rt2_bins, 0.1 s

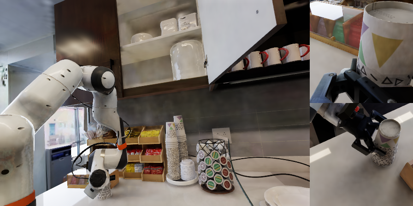R 430 330 94, 44 82 -35, 88 -48 -2, 78. Camera -14 -610 449, 71 69 9, 70 -71 -10

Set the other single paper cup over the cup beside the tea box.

0 128 128 125 128 128 129 28
